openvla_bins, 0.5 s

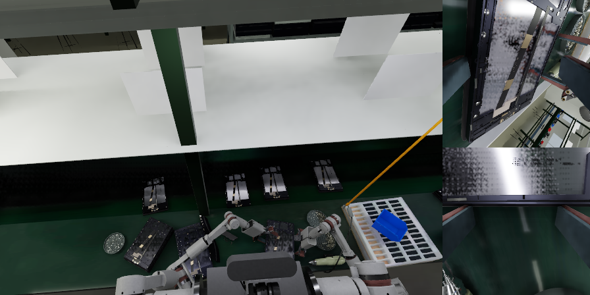R 413 543 1270, -15 60 79, 19 -77 62, 78. L 281 506 1272, 77 51 39, 64 -58 -50, 78. Camera 1355, -3 -63 -78

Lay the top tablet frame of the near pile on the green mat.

131 129 130 128 129 127 255 132 128 129 128 128 128 255
